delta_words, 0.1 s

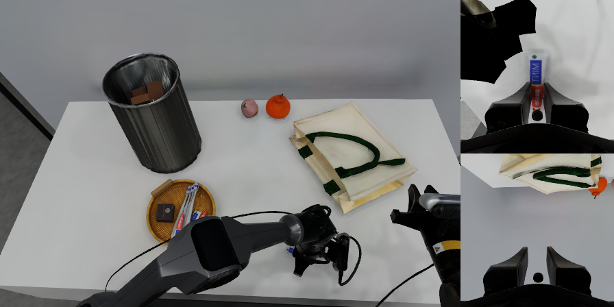R 343 580 262, 12 31 94, -99 -1 13, 24. L 133 832 206, -1 100 0, 45 0 89, 15. Camera 851, -6 84 54, 100 8 0

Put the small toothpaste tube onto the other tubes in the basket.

R right 0 tipaway 0 open 1 L left 10 up 47 away 4 ccw 4 close 6
